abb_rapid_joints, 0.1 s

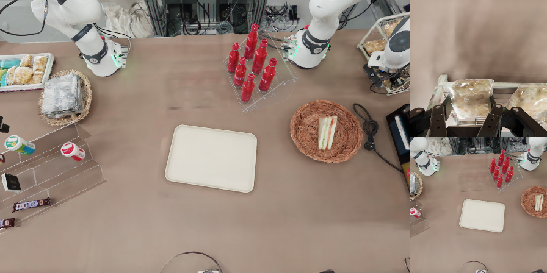R joints 31 4 27 -160 105 157 30, 175 345 55, -13 52 -84, -97 -25 -1, 55. Camera 806 -494 950, -37 -3 -93, 0 100 -4
MoveAbsJ [31.1,3.6,27.0,-159.6,105.0,157.4,30.4], vmax, fine, tool0;
g_MoveTo 54.7;

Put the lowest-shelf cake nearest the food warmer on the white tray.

MoveAbsJ [31.3,0.0,27.2,-161.7,102.1,156.5,34.8], vmax, fine, tool0;
g_MoveTo 54.3;
